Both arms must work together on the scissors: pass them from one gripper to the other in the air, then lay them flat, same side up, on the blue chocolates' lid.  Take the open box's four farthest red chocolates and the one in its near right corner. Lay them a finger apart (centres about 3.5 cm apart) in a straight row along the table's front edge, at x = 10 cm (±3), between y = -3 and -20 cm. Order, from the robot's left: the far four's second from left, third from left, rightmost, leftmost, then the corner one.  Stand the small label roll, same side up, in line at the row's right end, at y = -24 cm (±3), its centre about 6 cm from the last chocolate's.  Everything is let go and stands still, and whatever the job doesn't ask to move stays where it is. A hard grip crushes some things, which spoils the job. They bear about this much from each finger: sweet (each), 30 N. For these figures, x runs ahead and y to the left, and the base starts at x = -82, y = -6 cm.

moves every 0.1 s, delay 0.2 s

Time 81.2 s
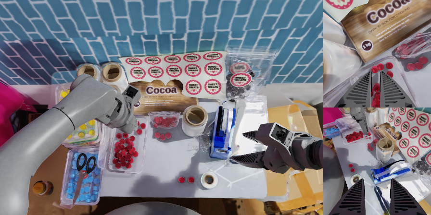C569 R550696294455586524548501588071e604639197 L461733323503599515587505450022e438601251 E500533

L500503503
L501503503
L500503501
L499503498
L496503497
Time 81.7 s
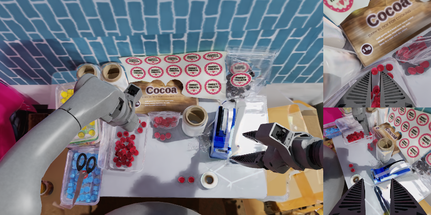C569 R550696294455586524548501588071e604639197 L463734325503599516587505450022e442603250 E500533

L495502497
L495502497
L496502497
L496502498
L497501499
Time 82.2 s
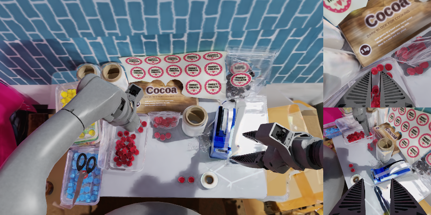C569 R550696294455586524548501588071e604639197 L463734325503599515586506450022e443604250 E500533

hold
hold
hold
L500500500500500500495
L500500500500500500495
L500500500500500500494
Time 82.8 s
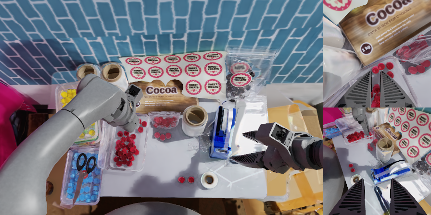C569 R550696294455586524548501588071e604639197 L462734325502599515586506450019e443604250 E500533

L500500500500500500494
L500500500500500500495
hold
hold
hold
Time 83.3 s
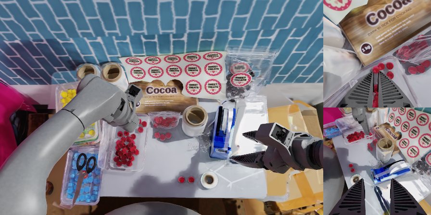C569 R550696294455586524548501588071e604639197 L462734325502599515586506450010e443604250 E500533

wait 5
L500500500500500500510
L500500500500500500510
L500500500500500500506
hold
hold
hold
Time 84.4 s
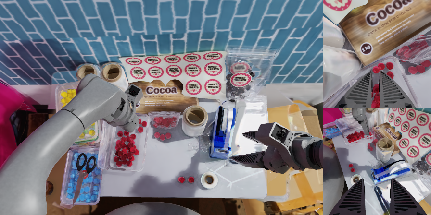C569 R550696294455586524548501588071e604639197 L462734325502599515586506450019e443603250 E500533

L501500502501505500500
L501501503501510500500
L504498507502512499500
L505497508502513499500
L505497506502507499500
L504497504
L504498503
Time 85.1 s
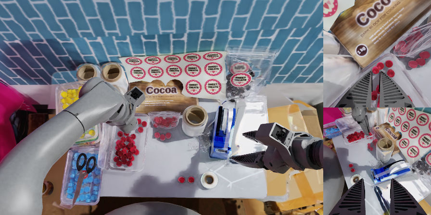C569 R550696294455586524548501588071e604639197 L462735326503599516575509435019e442602250 E500533

L505498503
L506498502
L506498502
L504499501
L502499501
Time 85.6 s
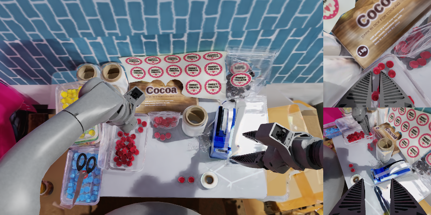C569 R550696294455586524548501588071e604639197 L462735326503599517576508435019e442602250 E500533

hold
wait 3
L501500501500505501500
L502500501500510501500
L500500503501507501500
hold
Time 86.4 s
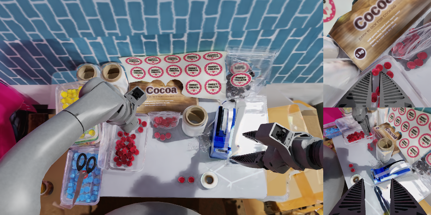C569 R550696294455586524548501588071e604639197 L464735326505599516572508431019e442601250 E500533

L497500501
L496500501
L497500501
L497500501
L498500501
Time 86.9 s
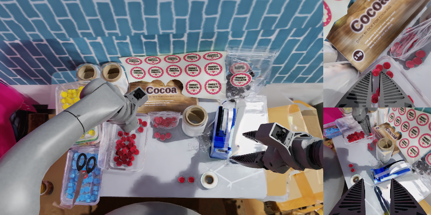C569 R550696294455586524548501588071e604639197 L464734326505598517570508429019e442601250 E500533

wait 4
L499500500500500500495
L499500500500500500495
L500500500500500500494
L501500500500500500495
hold
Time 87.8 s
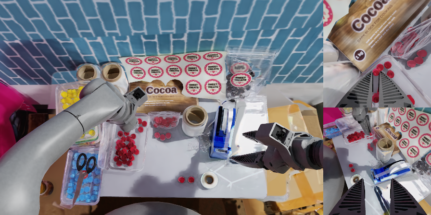C569 R550696294455586524548501588071e604639197 L464734327505598517570509429014e442601250 E500533

hold
L500501499500500500507
hold
hold
hold
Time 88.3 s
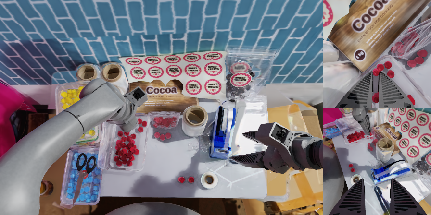C569 R550696294455586524548501588071e604639197 L463734327505598517570509429014e442600250 E500533

L501488500
L501476500
L500470500
L499469499
L503476485499495500500
L508484472499492500500
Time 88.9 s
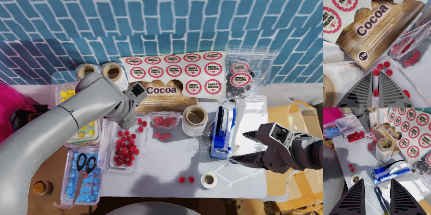C569 R550696294455586524548501588071e604639197 L464725327505598517570509429014e438594250 E500533

L506489467499492501500
L505493467499493501500e470490500
L507497465499494500500e471495500
L506502463499494500500
L510500466500494499500
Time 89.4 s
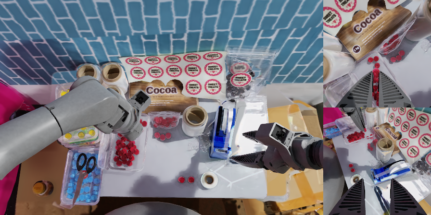C569 R550696294455586524548501588071e604639197 L468719312502598517578510439014e428586249 E500533

L512498467500494499500
L510499469500494500500
L509500468500493500500
L511500466500493499500
L510501468500494500500
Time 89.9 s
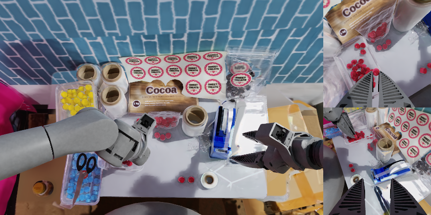C569 R550696294455586524548501588071e604639197 L474720294500598518585509448014e420584249 E500533

L509505468500494500500
L510509467500494500500e508494499
L509511467499494500500e513492499
L509512480500496500500
L505516487
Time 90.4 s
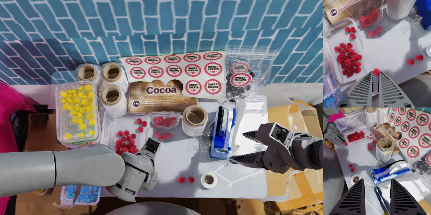C569 R550696294455586524548501588071e604639197 L479723278498598517590509458014e420583249 E500533

L503517488499498500500
L502512492e514497500
L500511496e516494499
L503507500
L501507500
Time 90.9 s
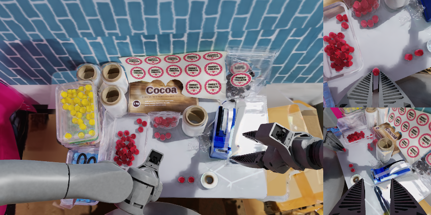C569 R550696294455586524548501588071e604639197 L480730274498599517592509461014e425584249 E500533

L500507500
L500507500
L501507500e509499500
L501507500e510498499
L502504501
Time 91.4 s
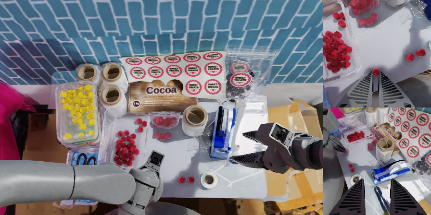C569 R550696294455586524548501588071e604639197 L480734273498599517592509461014e427584249 E500533

L501502500
hold
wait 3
L500501499500500500514
hold
L500500499500500500496
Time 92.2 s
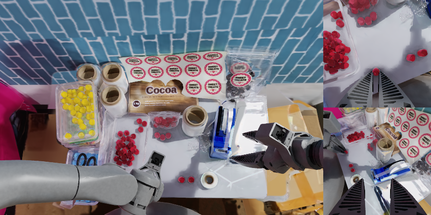C569 R550696294455586524548501588071e604639197 L480735274498598517592509461019e430584249 E500533

L500500499500500500494
hold
hold
hold
hold
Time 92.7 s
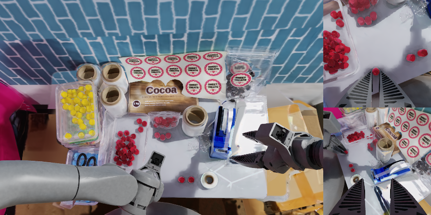C569 R550696294455586524548501588071e604639197 L480735274498598517592509461018e429583249 E500533

hold
L499489500
L499478500
L500471503
L500471502
L496478515501504499500
L492485529501507497500
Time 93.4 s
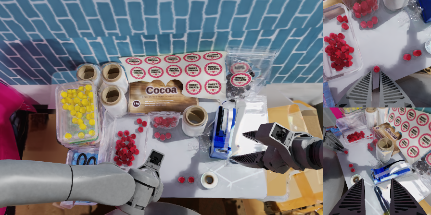C569 R550696294455586524548501588071e604639197 L480726273498599517592509461018e427579248 E500533

L490489535501507497500
L487493535501506498500
L487497536501505498500
L487498534501504499500
L487500533500504499500
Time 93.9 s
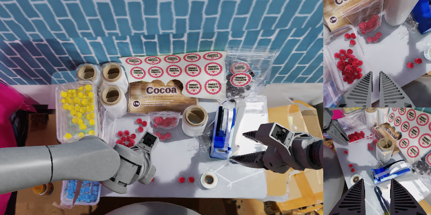C569 R550696294455586524548501588071e604639197 L477721289505598518587504451018e423576247 E500533

L487502534500505499500e494514504
L486503532500505499500e495516505
L486505530500504498500
L487503532500504499500
L489502529500504499500
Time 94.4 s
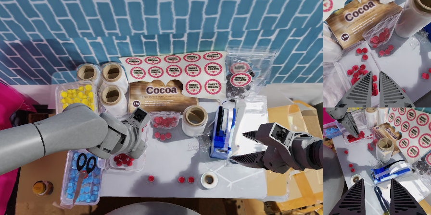C569 R550696294455586524548501588071e604639197 L471722307510598519583502444018e422581248 E500533

L494501517
L494501514500502500500
L494501515500503500500
L493501515
L493502511500502500500
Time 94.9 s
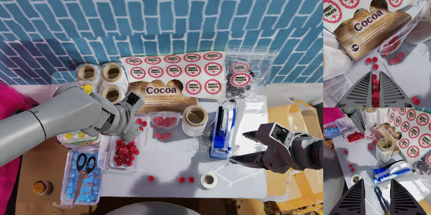C569 R550696294455586524548501588071e604639197 L468722318513597519580500440018e425585249 E500533

L494502509e501507502
L495502507
L496502505
L496501505500501500500
L496500505
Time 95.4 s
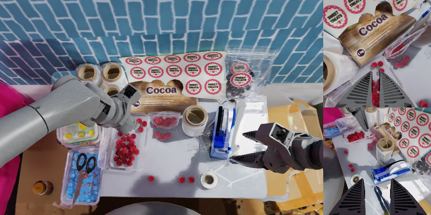C569 R550696294455586524548501588071e604639197 L466723323514597519579500439018e427588250 E500533

L496500506500501501500
L496501505
L496501501
L496501500
L496501500
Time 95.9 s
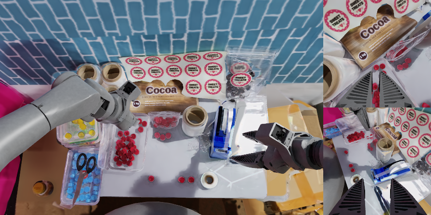C569 R550696294455586524548501588071e604639197 L466723325515597519578500438018e428589250 E500533

L496501499
L496501499
L497500500
hold
hold
